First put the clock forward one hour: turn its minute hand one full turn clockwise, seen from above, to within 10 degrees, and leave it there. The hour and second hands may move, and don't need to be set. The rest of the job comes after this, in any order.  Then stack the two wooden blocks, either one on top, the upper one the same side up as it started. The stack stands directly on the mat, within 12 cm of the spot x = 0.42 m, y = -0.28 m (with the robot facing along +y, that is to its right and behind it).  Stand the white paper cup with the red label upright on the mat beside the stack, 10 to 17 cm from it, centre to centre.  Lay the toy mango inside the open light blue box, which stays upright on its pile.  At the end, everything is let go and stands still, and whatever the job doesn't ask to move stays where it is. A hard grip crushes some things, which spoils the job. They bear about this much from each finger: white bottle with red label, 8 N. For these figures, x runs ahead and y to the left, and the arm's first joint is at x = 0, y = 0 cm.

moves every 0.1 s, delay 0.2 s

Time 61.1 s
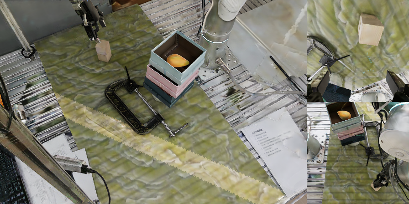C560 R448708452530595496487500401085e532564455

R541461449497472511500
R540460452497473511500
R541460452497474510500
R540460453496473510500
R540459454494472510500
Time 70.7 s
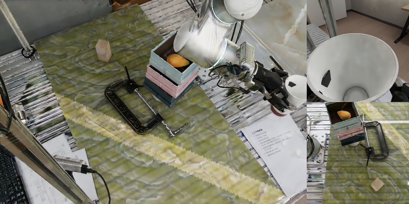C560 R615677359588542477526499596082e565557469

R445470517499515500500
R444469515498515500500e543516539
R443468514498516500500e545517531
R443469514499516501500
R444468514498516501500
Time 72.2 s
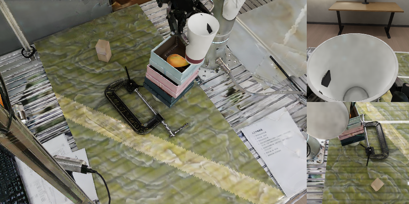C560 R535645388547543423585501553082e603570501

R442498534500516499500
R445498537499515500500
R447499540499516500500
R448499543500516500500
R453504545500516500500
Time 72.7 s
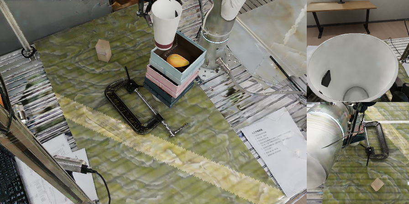C560 R509645403527542414595501530082e601567496

R456509546500517500500
R464523545500517499500
R470533544499515499500e490495496
R477543541499515498500e485493496
R479546538499515498500
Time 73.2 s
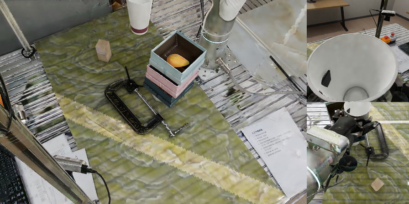C560 R487650425503543410600502504082e599565491

R482549537499515498500
R482549538499515497500
R484549540499515497500
R484550541500516497500
R487550542500516497500
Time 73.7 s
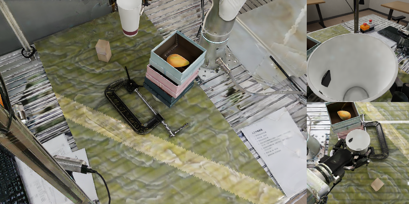C560 R476671443481542411598503480082e587560487

R490550543500516497500
R491552546500516496500
R492554551501517495500e345527441
R490562560503517495500e360544467
R493568563503516495500e387551500
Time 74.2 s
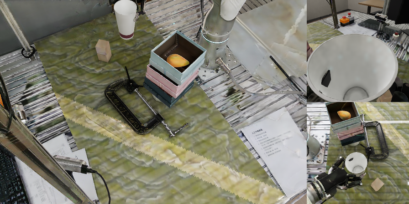C560 R469690458461538416591503459082e552558475

R501561546502512494500e424545518
R502548529500509495500
R501536514500505498500
R503533507500503498500
R503525501
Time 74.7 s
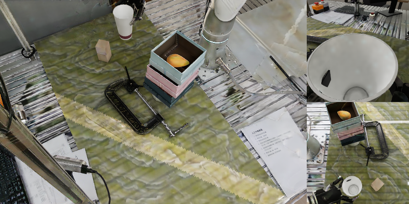C560 R464714479444541428580502440082e510575472

R503519500e490512511
R501515500e494508510
R500513500
R501514499
R501515500
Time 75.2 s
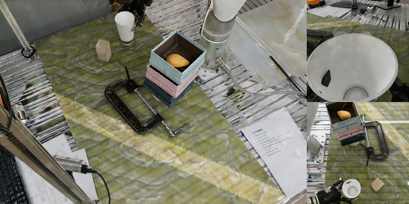C560 R465724481443542429578501438082e502583476

R501513500
R501511500
R501506500
R500502500e502500504
Re503498504
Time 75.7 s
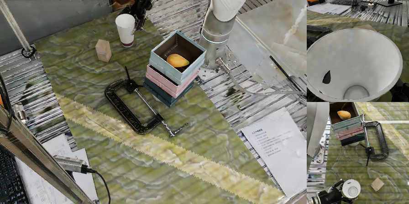C560 R465729480444542429578500438082e498587478

hold
hold
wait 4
R500500500500500500509
R500500500500500500509
R500500500500500500509
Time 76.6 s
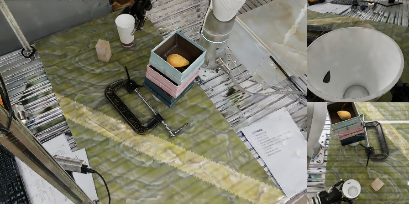C560 R465730480444542429579500438082e499587479

hold
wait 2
R504500504
R507500508
R513501518
R518501525
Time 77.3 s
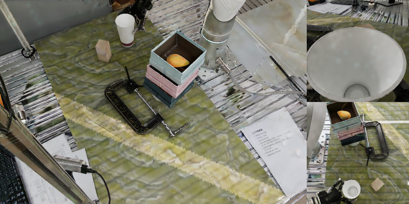C560 R466729481444542429579500438091e499587480

R522496529501504500500
R523489529501506500500e520488522
R521484523500508500500e526481518
R516481520500508501500
R511486511499506501500
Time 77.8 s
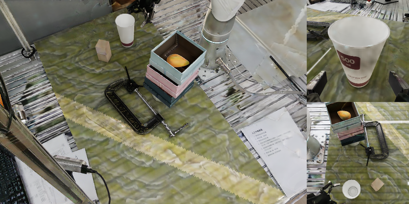C560 R475727492441543431576500435091e502587488

R507491509500505501500
R504496503e511492503
R501498501e508494502
R499498498
R500500498
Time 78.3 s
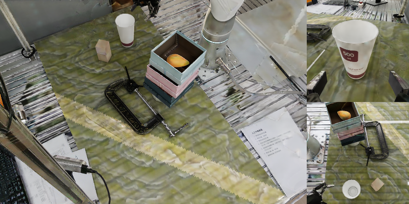C560 R480722497436542436571501429091e509581491

hold
hold
hold
hold
hold
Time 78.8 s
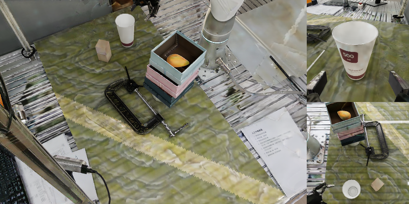C560 R480722497436542436571501429091e510581492

hold
hold
hold
hold
hold
